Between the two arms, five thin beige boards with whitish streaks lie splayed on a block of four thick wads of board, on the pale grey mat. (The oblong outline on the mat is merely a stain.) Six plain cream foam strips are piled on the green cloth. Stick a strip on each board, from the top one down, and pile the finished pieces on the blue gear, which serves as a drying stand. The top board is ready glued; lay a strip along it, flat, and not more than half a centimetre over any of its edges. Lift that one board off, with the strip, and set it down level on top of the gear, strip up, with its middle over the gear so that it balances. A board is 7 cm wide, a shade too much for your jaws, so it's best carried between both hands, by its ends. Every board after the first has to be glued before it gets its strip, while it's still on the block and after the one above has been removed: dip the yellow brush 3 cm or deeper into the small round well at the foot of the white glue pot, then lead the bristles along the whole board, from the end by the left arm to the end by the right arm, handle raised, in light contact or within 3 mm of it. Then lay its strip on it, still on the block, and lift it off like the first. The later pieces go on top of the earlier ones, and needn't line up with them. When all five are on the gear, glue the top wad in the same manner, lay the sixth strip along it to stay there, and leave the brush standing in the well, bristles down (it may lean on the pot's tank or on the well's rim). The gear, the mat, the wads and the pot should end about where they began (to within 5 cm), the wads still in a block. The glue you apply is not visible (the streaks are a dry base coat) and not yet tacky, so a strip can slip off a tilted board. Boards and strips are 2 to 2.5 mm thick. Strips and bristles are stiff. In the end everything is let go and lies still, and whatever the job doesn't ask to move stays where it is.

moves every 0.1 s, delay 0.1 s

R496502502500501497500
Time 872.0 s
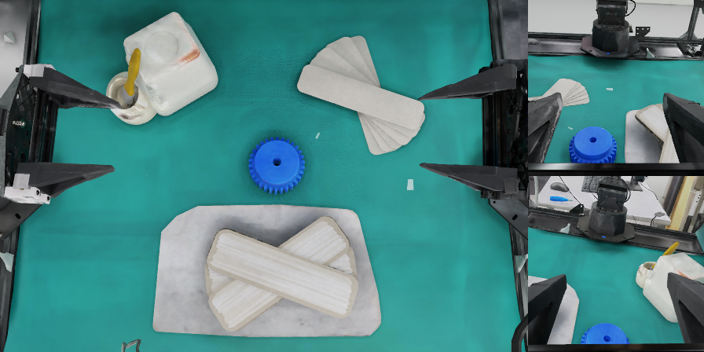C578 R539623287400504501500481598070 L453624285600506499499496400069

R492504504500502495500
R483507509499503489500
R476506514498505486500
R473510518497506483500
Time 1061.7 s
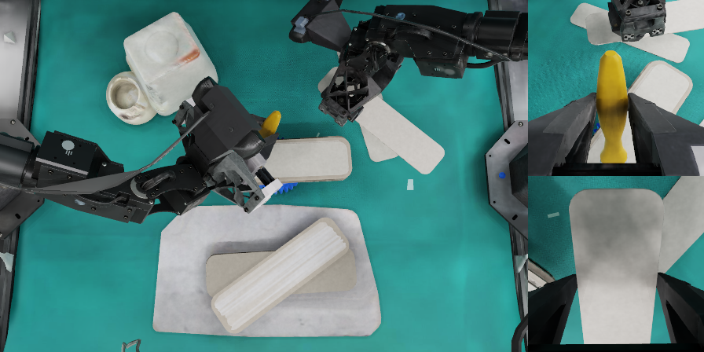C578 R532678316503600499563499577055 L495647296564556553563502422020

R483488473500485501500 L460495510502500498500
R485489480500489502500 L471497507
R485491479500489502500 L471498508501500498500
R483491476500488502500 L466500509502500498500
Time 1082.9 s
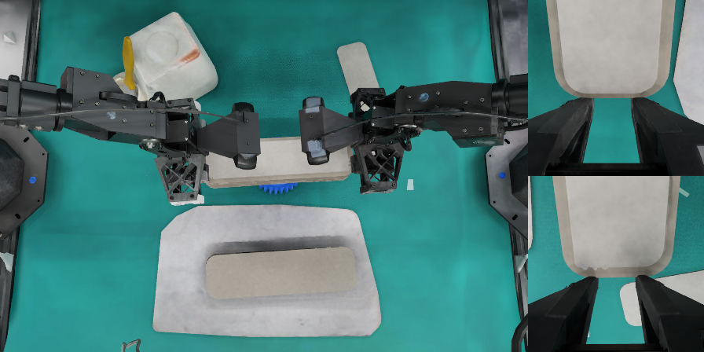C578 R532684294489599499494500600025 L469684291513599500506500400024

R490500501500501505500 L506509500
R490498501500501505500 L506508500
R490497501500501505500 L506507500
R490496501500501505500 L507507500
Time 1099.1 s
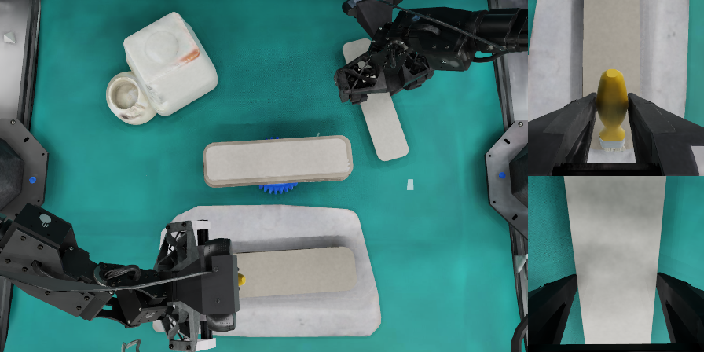C578 R544693324504600498596497526055 L486661245561579504506501400020

R493490503502500503490
R493491503502500503490
R493492503502500503490
R493492503502500503490
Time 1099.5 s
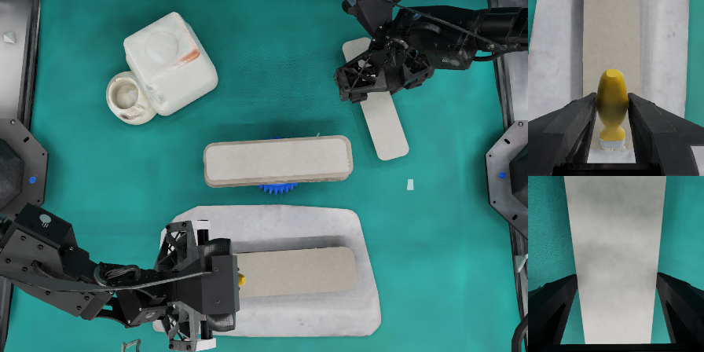C578 R544693324504600498596497526055 L486661245561579504506501400020

R493493503502500503490
R494494503
R496496502
R498498501
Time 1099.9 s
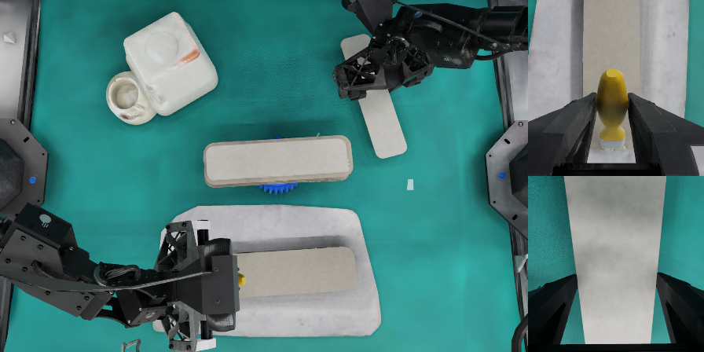C578 R542691325502600499597499526055 L486661245561579504506501400020

hold
hold
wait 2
R500500499499500500508 L506500500500500500508
L511500501
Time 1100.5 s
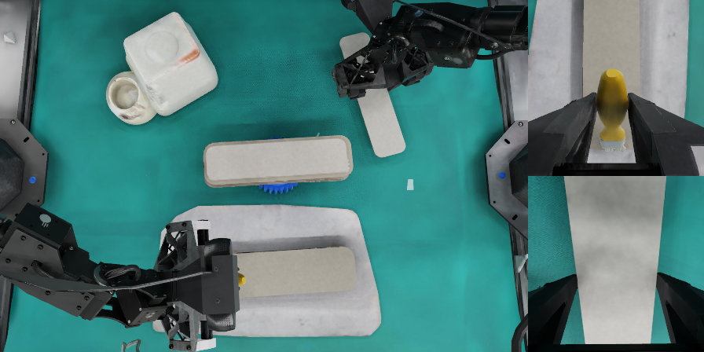C578 R542691325501600500597499526055 L486661246560580504506501400020

L523499501500500498500
L532496500500500496500
L536496499500501495500
L537495499500501494500
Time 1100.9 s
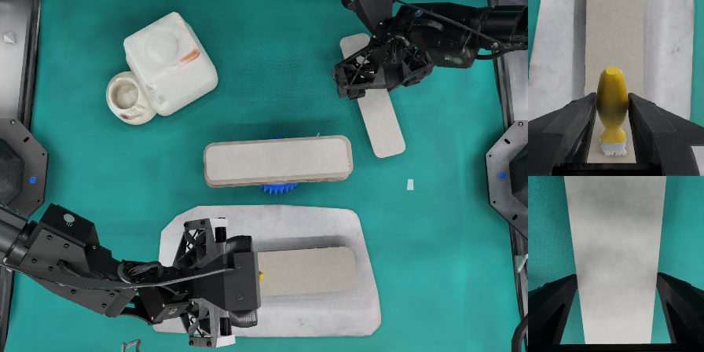C578 R542691325501600499597499526055 L494662246562579505507501400020

L537494500500501494500
L537494500500501495500
L538494500500501495500
L537495500499500494500
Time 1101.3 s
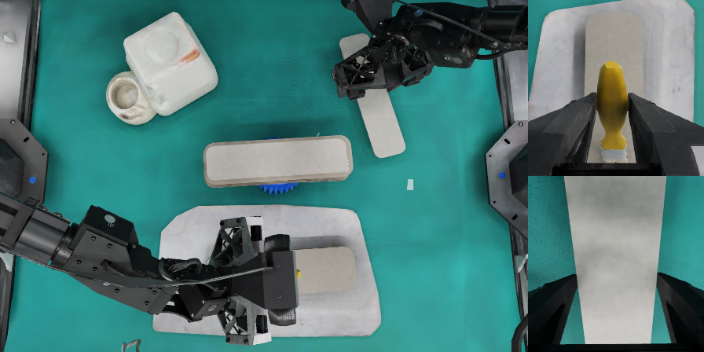C578 R542691325501600499597499526055 L506663247565576505506502400020

L537493499499500494500
L537492499499501494500
L537492499500501494500
L537491499499500494500
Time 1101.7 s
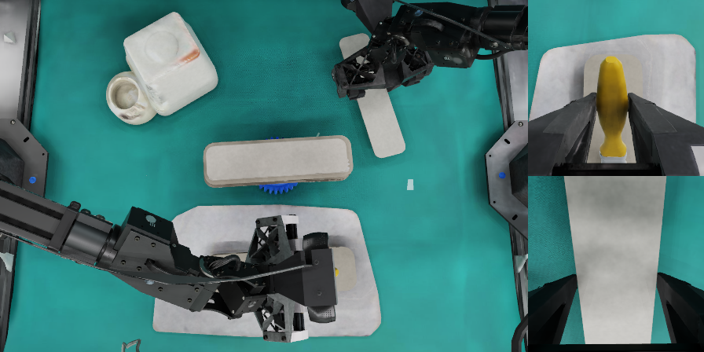C578 R542691325501600499597499526055 L518663248569572505507501400020

L537491499500500494500
L537489499499501494500
L537490500499501494500
L537489500499500494500
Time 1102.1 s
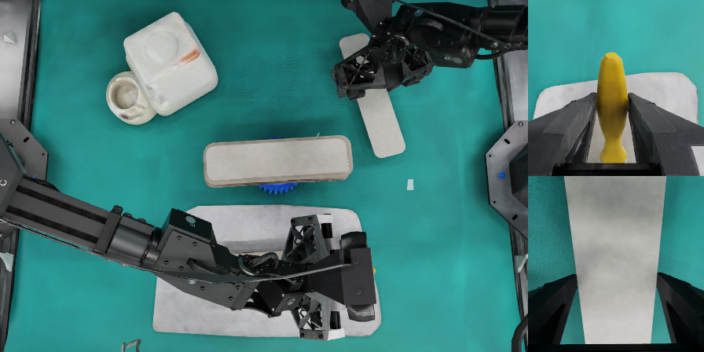C578 R542691325501600499597499526055 L530664248572569505506501400020

L537487500499500494500
L536488500500500494500
L536488500499500494500
L536487500499501494500
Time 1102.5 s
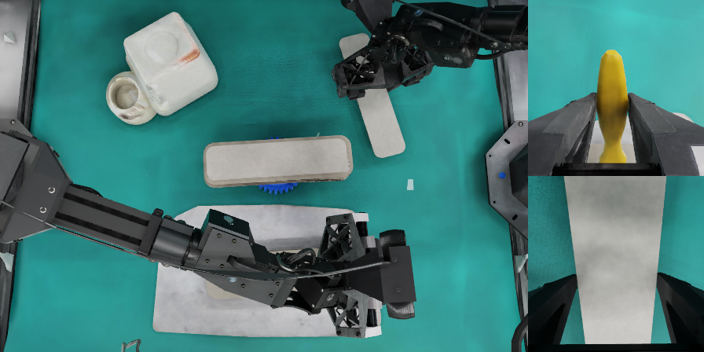C578 R542691325501600499597499526055 L543664249575566506506501400020

L533482500499500494500
L529478501499500494500
L515468502499500495500
L503459503499499496500
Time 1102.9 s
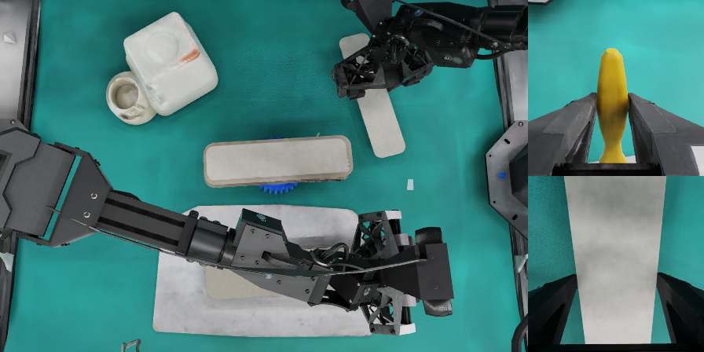C578 R542691325501600499597499526055 L552662250577564506506502400020

L488462511499497496500
L476461517499496494500
L475463518499496493500
L473465519499496493500
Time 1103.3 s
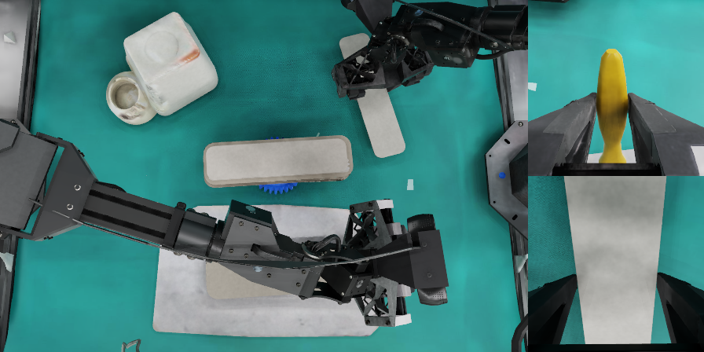C578 R542691325501600499597499526055 L544658256577563510512501401020

L469470519500496494500
L465470520500496494500
L475473514500497494500
R500498499500499500500 L475475514500497495500
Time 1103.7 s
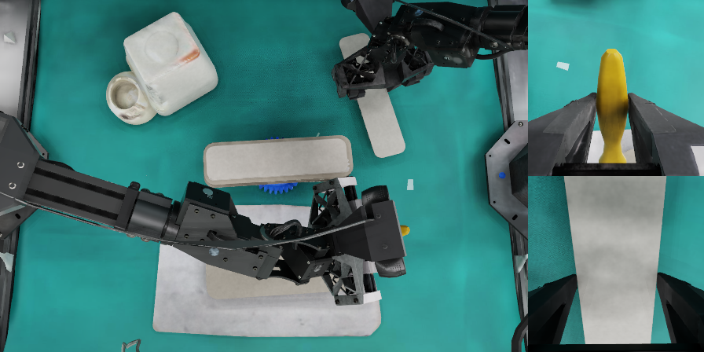C578 R542691325501600499597499526055 L535655262578561515518501402020

R499495498500498500500 L470478516501497496500
R497493496500497500500 L465476519500496495500
R498494497 L474478515500497495500
R495488491501493500500 L474481515501497496500
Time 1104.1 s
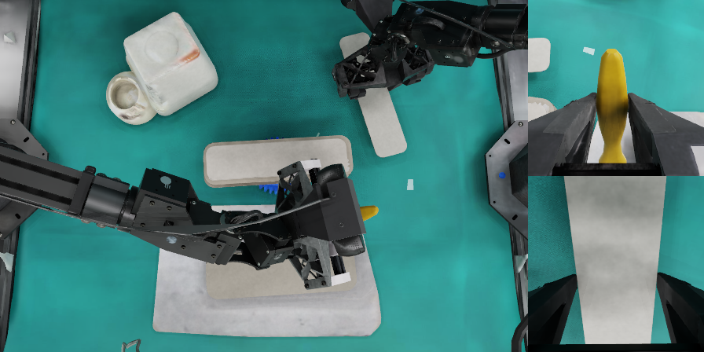C578 R542689325502600499596499527055 L525652268578559519523501403020

R492481486501490500500 L469482516501497496500
R489475482500487501500 L464481518500496496500
R492482486500490501500 L474483513500497496500
R491483484500490501500 L474486514501497496500
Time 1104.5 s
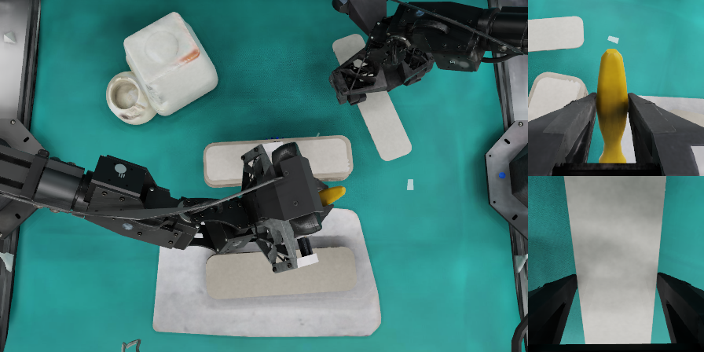C578 R539683320501600499592499538055 L515649273578558523528501404020

R489481479500488500500 L468488517501496497500
R487478475500485500500 L464486519501496497500
R490484480500489500500 L474488514501497497500
R489486479500489501500 L473490515501496497500
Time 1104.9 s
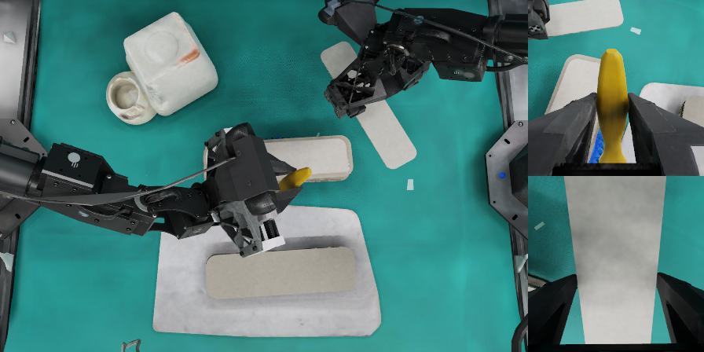C578 R536677314502600499586499551055 L504647279578556527532501405020

R488487476500488501500 L468492516501496497500
R486486471500485501500 L464491519501495497500
R489489477500489501500 L474493514501497498500
R488491477500489501500 L473495515501497498500
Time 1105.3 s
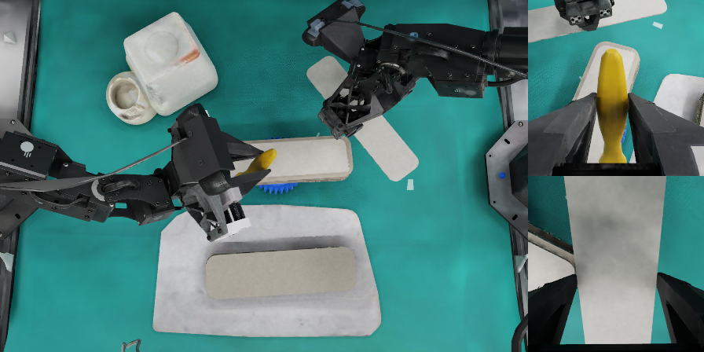C578 R532673306502600499578499562055 L494646284578554532537501407020

R487492473500487500500 L469496517501496498500
R484492468500485500500 L464495521501495498500
R489496475500489500500 L474497516501496499500
R489501474500489499500 L474498517501496499500
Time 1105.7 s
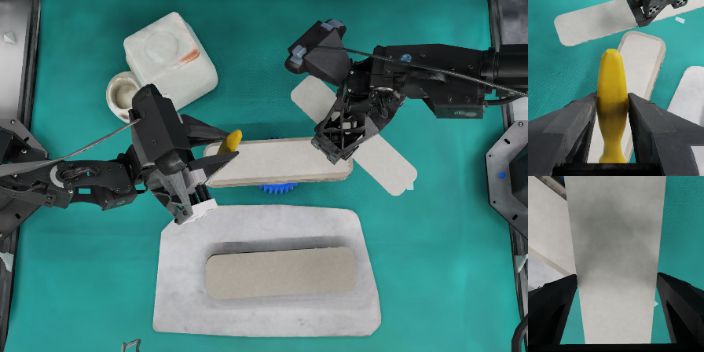C578 R527669298500600499568500573055 L483644290578552536541500409020

R487503472500488499500 L470499518501495499500
R484503466500485499500 L465499522502494498500
R488503473500488499500 L475500517502496499500
R488505474500489498500 L476502518502496499500
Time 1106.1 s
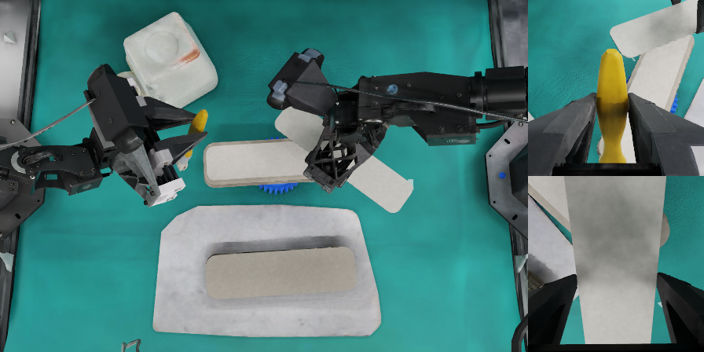C578 R523669289500600500557500582055 L473644296576550541547500412020

R487507471500488498500 L472504520501495499500
R485508465500485499500 L467503524501494499500
R489507472500488499500 L476503518501496500500
R488508473500489499500 L477505519502496500500
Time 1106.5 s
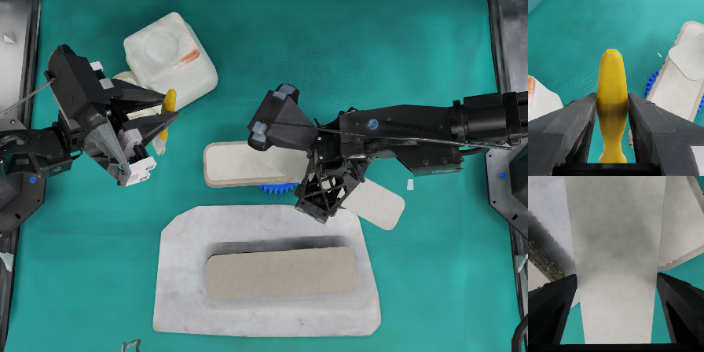C578 R518670279501600500545500589055 L463644303575549545552499415020

R486510471500488499500 L474507522502495500500
R484511466500485500500 L470508527502494500500
R489509472500489500500 L479506520502496500500
R489510473500489499500 L481508521502496500500
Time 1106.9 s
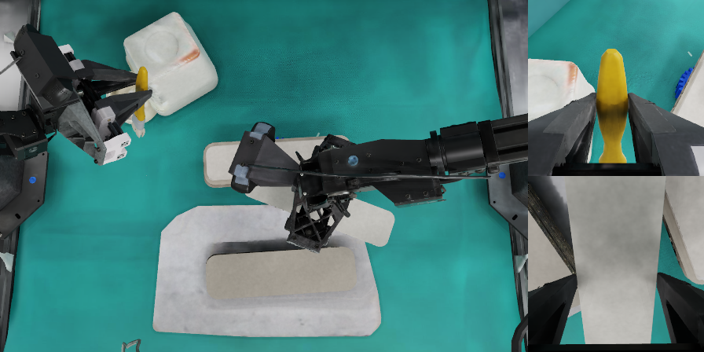C578 R514672270501600500532500595055 L454645312572547551558499418020

R486511471500488499500 L480511524502496501500
R484513467500485499500 L476513531502494500500
R489510473500489500500 L483511523502495501500
R489512471500488500500 L487511522501496501500
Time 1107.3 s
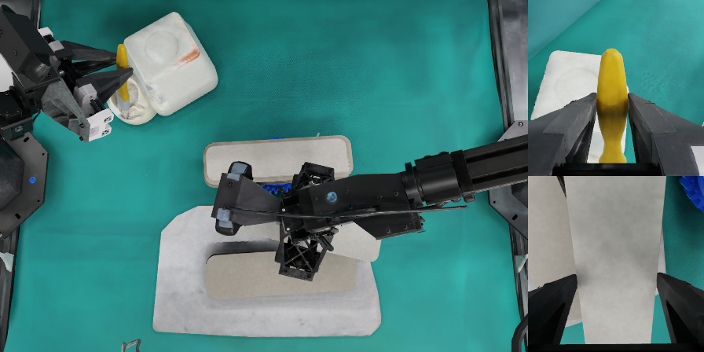C578 R509675261501600500519500598055 L446648321569545557563500423020

R486514470500486500500 L489513523501496501500
R485516467501485500500 L487513527501495500500
R487516470500487500500 L491512519501497502500
R491515476500489500500 L497509509
